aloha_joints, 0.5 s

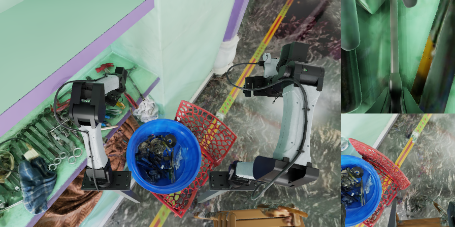R joints -13 76 99 -84 -6 -11, 273 -325 306, 47 0 -88, -1 -100 -1, 98. L joints -5 120 79 -43 -33 -78, 407 335 17, 14 53 -83, 96 -27 -1, 12. Camera -146 6 868, 49 -1 -87, 0 -100 1
[-0.087, 2.092, 1.387, -0.754, -0.575, -1.353, 0.12, -0.233, 1.335, 1.722, -1.473, -0.109, -0.193, 1.00]

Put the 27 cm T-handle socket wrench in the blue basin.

[-0.083, 2.087, 1.452, -0.831, -0.539, -1.355, 0.00, -0.233, 1.335, 1.722, -1.473, -0.109, -0.193, 1.00]
